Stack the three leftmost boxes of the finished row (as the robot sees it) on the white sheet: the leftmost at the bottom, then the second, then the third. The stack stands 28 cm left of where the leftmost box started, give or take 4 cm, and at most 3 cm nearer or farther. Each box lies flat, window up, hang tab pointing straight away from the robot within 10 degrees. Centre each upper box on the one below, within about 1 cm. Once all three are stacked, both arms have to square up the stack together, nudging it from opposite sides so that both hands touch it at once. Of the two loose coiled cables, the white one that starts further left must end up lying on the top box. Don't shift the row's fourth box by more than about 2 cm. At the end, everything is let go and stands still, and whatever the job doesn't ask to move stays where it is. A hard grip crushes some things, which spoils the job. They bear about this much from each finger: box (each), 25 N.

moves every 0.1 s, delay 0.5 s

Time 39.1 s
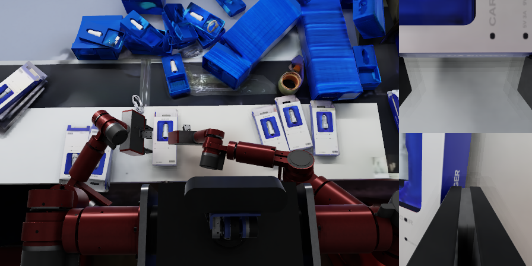C572 R473817339454587517589545509000e567744299 L446817338540591500500500400078e391774280

L500501500
hold
R501500499 L499500500
R503500499 L497500500
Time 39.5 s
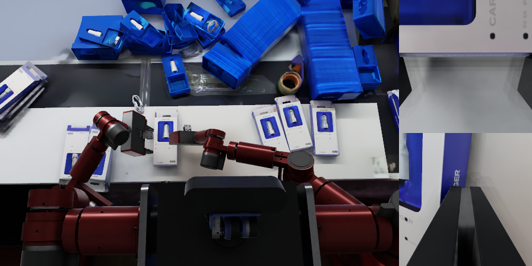C572 R473819339453587517588546510000e567745298 L446819338540591501501500400078e392774279

R505496499e510498511 L495496500
R506492500e512497513 L493492500
R506489503 L495489500
R502487501 L497487501
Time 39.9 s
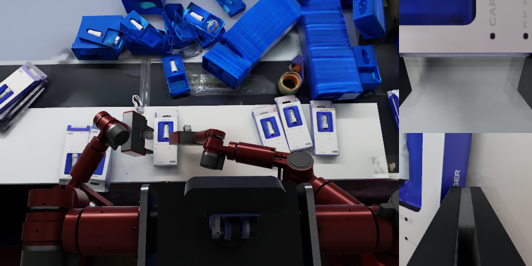C572 R473819339453587517588546510000e567745298 L446820338540591500501500400078e391774279

R501486501 L498486501
R502486501 L498486501
R502486501 L498486501
R501486501 L498486501
